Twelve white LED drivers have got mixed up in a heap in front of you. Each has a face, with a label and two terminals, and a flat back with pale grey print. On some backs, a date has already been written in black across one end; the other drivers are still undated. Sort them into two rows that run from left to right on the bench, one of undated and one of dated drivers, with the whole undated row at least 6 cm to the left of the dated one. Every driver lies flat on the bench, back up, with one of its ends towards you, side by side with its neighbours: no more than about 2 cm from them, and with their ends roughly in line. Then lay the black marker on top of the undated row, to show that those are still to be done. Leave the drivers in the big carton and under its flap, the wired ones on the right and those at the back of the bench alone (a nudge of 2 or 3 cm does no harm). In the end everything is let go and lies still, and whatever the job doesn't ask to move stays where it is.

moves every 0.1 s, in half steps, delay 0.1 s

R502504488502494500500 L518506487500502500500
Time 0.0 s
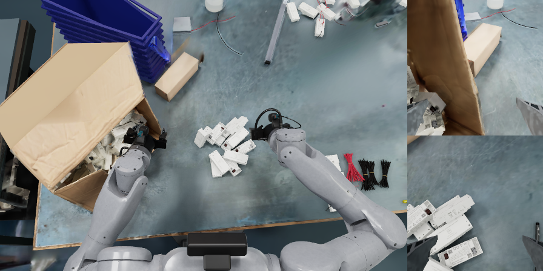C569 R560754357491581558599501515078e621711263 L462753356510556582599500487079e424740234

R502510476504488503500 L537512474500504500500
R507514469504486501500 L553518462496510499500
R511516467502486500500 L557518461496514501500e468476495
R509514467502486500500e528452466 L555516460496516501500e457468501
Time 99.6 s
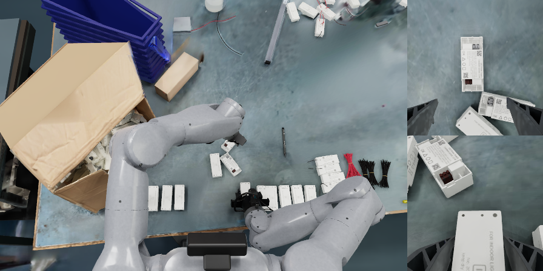C569 R548803311493571570600506504043e610707283 L531774352511598513576500435062e468669308

R504502501
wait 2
R502474500 L504522503
R502446500 L505546505
R502436502501500506500 L506562503
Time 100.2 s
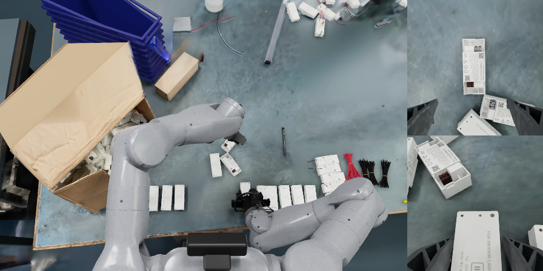C569 R549800311493571570600505504043e612706282 L531776353511598514576500435062e469671308

R505440505502500512500 L508564503
R511450508503498519500 L508564503
R516458511502498525500 L508564503
R526464512500500524500e556454416 L508564503e534544493
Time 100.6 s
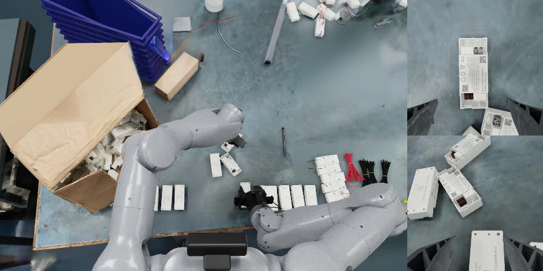C569 R548789311483569570598517507043e620697275 L533788355511598514576500435062e474680308

R528462517500500524500 L508564503e534546491
R529462519502502525504 L503554505
R531464521502502525500 L504544503
R532468517502500525500 L502532500
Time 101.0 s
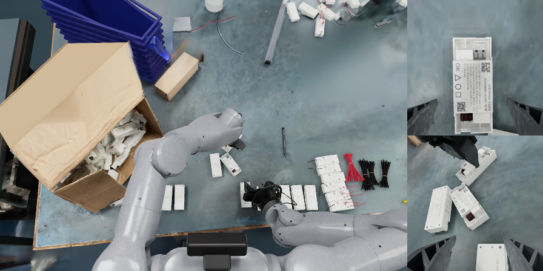C569 R551782313468565569593536509044e629689259 L534799357511598514576500435062e479689307

R535466522502500525500 L500524498
R535470520502502525500 L500512498500500500461
R535466524504502523500 L501506496500500500461
R531470521502500523505 L500502498500500500475
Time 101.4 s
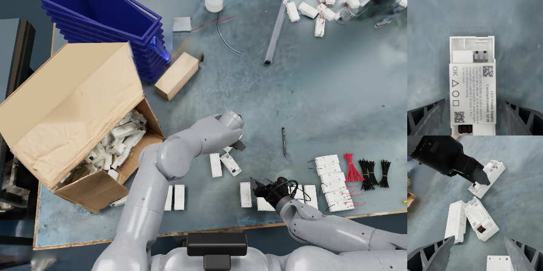C569 R555776316454556569583554512046e633685244 L535803357512598514576500436043e481692306

R531468523502500525505 L498502498500500500487
R531470523502498525500 L498476498500500500487
R531470521502498525500 L498452498498500502487
R531470521502498523500 L504432501494498489490
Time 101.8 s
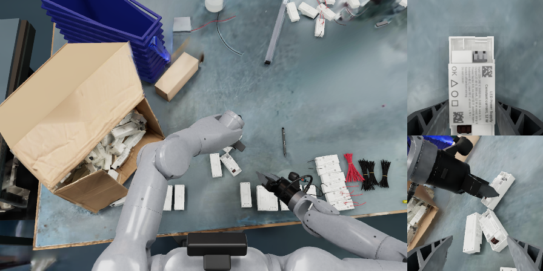C569 R559769320442546567571569514050e633684237 L534800356511599513576500435037e479690306

R529470521502498523500 L509428497489498478490
R527470521502498525505 L512428490486498473490
R527472521500498524505 L521430483486498471490
R525472520500498524500 L526434478484498471490
